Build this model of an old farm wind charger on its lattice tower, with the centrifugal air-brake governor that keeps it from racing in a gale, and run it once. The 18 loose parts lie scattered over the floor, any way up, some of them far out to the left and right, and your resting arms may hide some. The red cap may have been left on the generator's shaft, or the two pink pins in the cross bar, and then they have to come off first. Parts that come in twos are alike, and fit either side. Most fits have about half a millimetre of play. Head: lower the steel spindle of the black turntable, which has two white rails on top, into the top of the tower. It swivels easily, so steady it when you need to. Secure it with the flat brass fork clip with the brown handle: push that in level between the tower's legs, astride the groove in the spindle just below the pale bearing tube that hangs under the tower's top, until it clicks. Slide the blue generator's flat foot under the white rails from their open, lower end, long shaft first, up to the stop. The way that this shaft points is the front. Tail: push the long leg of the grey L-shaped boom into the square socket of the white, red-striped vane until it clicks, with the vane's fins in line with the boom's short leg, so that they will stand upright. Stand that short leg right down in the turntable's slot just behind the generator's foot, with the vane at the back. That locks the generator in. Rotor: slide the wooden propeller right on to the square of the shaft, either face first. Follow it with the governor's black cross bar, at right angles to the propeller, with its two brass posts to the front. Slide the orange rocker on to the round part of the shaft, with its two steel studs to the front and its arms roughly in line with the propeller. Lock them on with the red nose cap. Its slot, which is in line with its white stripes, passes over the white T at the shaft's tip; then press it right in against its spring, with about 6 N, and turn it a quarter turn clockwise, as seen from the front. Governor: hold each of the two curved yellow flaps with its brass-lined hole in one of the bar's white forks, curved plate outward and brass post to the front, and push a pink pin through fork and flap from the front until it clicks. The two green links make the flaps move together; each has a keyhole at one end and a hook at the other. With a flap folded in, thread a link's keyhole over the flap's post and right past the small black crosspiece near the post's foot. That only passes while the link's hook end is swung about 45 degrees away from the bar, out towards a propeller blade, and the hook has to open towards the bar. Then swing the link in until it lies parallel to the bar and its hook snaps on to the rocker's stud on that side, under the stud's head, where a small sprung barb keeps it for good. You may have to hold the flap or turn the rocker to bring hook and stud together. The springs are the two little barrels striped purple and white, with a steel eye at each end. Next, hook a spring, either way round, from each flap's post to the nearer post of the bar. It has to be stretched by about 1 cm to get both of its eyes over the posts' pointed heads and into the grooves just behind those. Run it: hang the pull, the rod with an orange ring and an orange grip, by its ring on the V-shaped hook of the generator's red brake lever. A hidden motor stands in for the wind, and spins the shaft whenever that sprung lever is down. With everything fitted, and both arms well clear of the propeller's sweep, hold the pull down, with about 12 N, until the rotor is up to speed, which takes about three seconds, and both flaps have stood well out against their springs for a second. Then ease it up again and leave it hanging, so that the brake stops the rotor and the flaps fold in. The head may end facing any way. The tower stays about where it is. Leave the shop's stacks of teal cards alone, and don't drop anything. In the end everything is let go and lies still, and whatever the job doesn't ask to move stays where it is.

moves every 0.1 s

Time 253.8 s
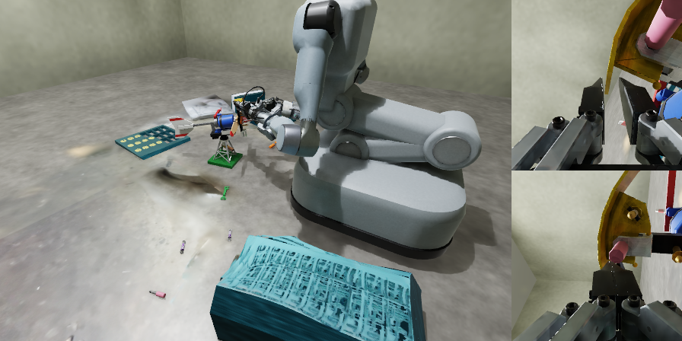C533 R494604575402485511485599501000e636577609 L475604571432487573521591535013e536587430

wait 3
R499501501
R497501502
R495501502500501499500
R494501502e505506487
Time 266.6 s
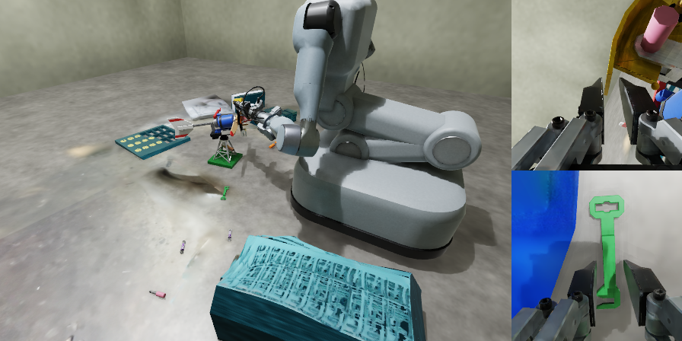C533 R639690691500600502409499542024e644549629 L475604571432487573521591535014e536587430

R500505499e496500503
R501503500
R501501502501501500476
R500500501501501501476
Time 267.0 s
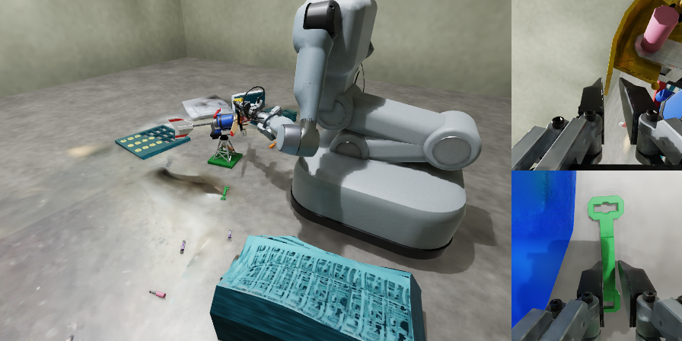C533 R639691691500600503409499542012e643549629 L475604571432487573521591535014e536587430

R500500499500500501486
R500500499500500500492
R501500500500500500492
R500500500500500500492
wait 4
R499488500 L508502491
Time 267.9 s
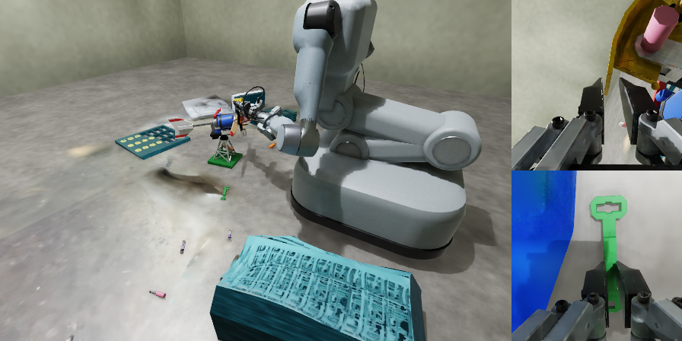C533 R638690691500600503410498543009e644547630 L475604570432487572521591536014e536587429

R498476500 L517503482
R488474493500500504492 L521509480499504499500
R477480482499501507492 L520511483499508498500
R475484474497501507492 L517511483499509498500
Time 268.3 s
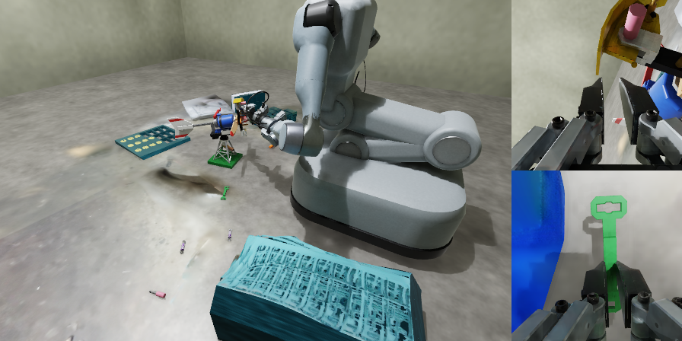C533 R633681688493600503411492545009e649535632 L482607563437489577525591533014e536582422

R474486475498500507492 L514511487500511497500
R473487477498501507491 L510512491500512497500
R473488474497501508491 L507512493499511498500
R483492484499500505491 L504508496499507499500
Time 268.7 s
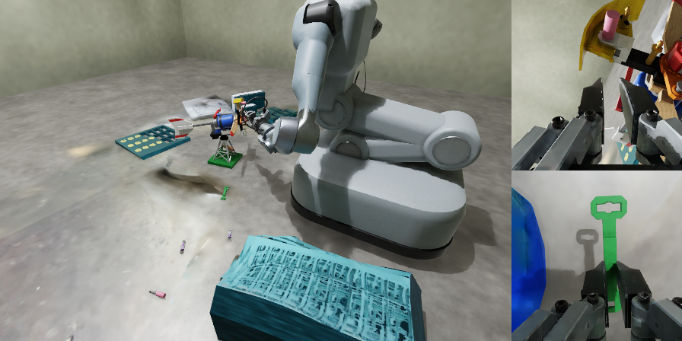C533 R622676680483598502413484547010e649524635 L486611559449491586533590529014e530575415

R485492484499500504491 L504508496499507498500
R477489480498502506491 L506510496499510497500
R473487477498502507491 L505513493499512498500
R485493483499500504491 L503508496499507499500
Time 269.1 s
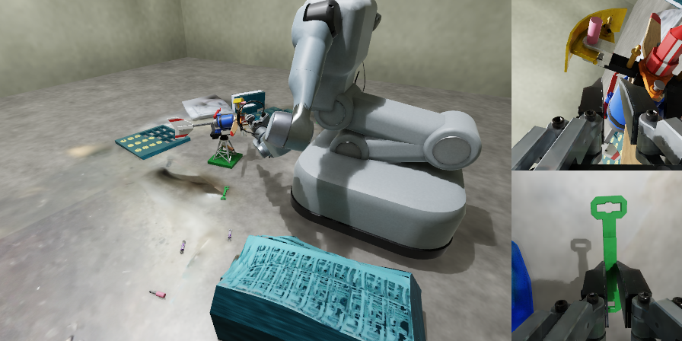C533 R613671674474597501416477549010e647517637 L489615557461493592539589523014e525571412

R485493482498500504491 L502509496498507499500
R478489480498502507491 L507510496499511498500
R473487477498502508491 L504513492499511498500
R486493483499500504491 L502510495499506499500
